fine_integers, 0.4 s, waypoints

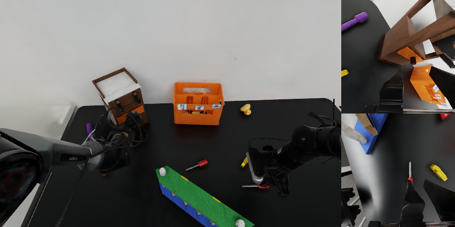R 237 -224 62, -1 16 -99, 100 -6 -2, 29. L 419 195 129, 87 1 -50, 41 -57 71, 67. Camera 27 36 628, 65 3 -76, -1 -100 -4
23729,-22402,6212,-22023,-20648,-1548,2926,41904,19517,12876,21109,11112,12342,6725

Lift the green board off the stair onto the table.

20197,-8517,16767,-25708,-16471,-1371,2956,41890,19527,12874,21107,11125,12341,6816
